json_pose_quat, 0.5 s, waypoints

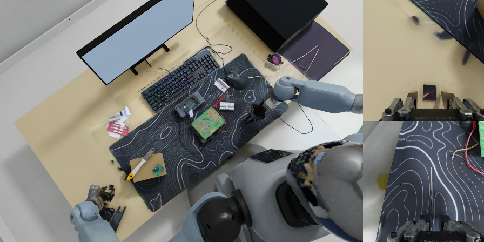R 261 -150 13, -19 43 -88, 91 42 0, 15. L 176 629 13, 21 -12 -97, -51 -86 0, 38. Camera 165 255 1277, 17 -6 -98, -34 -94 0
{"right": {"position": [0.261, -0.150, 0.013], "rotation": [0.206, -0.523, -0.816, -0.134], "gripper": 0.015}, "left": {"position": [0.176, 0.629, 0.013], "rotation": [0.030, 0.957, -0.265, 0.117], "gripper": 0.038}}

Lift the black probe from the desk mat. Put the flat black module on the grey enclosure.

{"right": {"position": [0.260, -0.149, 0.007], "rotation": [0.205, -0.525, -0.816, -0.131], "gripper": 0.000}, "left": {"position": [0.177, 0.628, 0.008], "rotation": [0.035, 0.956, -0.268, 0.116], "gripper": 0.000}}
